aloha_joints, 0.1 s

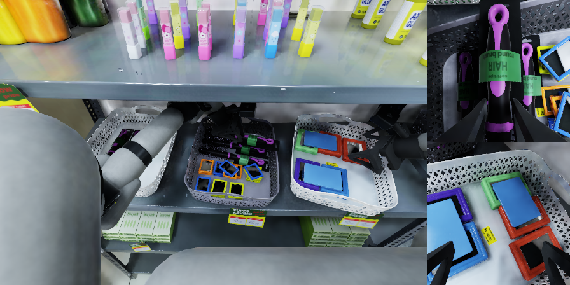R joints 37 58 53 -139 24 36 -54, 457 -338 129, 64 38 -67, 68 -69 26, 86. L joints -25 21 -29 -96 -21 13 -79, 550 -21 77, -5 -61 -79, -95 26 -15, 25. Torso joints 709. Base. Camera 64 62 547, 70 0 -72, 0 -100 0
[-0.439, 0.364, -0.510, -1.668, -0.372, 0.220, -1.384, 0.28, 0.644, 1.008, 0.917, -2.426, 0.425, 0.621, -0.939, 0.96, 0.709, 0.000, 0.000, 0.000]

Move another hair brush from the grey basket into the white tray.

[-0.439, 0.366, -0.510, -1.668, -0.372, 0.221, -1.384, 0.04, 0.644, 1.008, 0.917, -2.426, 0.425, 0.621, -0.939, 0.97, 0.709, 0.000, 0.000, 0.000]
